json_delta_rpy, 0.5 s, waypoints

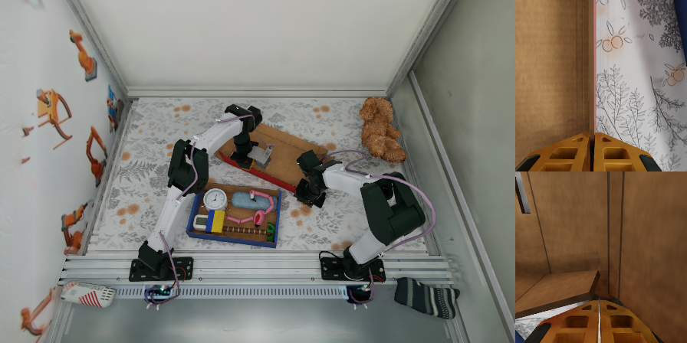R 235 -169 13, 5 15 -99, -47 -87 -16, 0. L 366 30 38, -22 -17 -96, -89 45 13, 2. Camera -179 -1 946, 50 0 -87, 0 -100 0

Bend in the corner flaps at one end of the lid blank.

{"right": {"position": {"x": 44.4, "y": -4.8, "z": 35.9}, "rotation": {"roll": 0.4, "pitch": -1.5, "yaw": 0.8}}, "left": {"position": {"x": 0.4, "y": -1.4, "z": 0.0}, "rotation": {"roll": -0.6, "pitch": -0.3, "yaw": -0.5}, "grip": 0.00}}
